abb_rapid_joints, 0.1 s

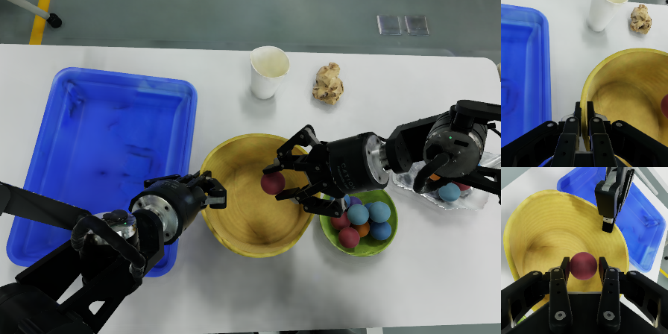R joints 61 0 5 69 11 -8 -33, 305 112 180, 2 66 -75, 78 46 42, 42. L joints -5 39 -48 -104 -80 24 -21, 321 229 142, 54 -31 -78, -17 -95 26, 9. Camera 158 198 714, 30 -8 -95, -1 -100 8
T_ROB_R: MoveAbsJ [60.9,0.1,5.4,68.6,11.3,-7.7,-32.8], vmax, fine, tool0;
T_ROB_R: g_MoveTo 42.3;
T_ROB_L: MoveAbsJ [-5.4,38.6,-47.6,-104.1,-79.8,24.1,-21.3], vmax, fine, tool0;
T_ROB_L: g_MoveTo 8.7;

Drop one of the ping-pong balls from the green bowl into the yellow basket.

T_ROB_R: MoveAbsJ [60.9,-3.9,6.1,73.7,12.8,-10.7,-33.3], vmax, fine, tool0;
T_ROB_R: g_MoveTo 52.3;
T_ROB_L: g_MoveTo 0.0;
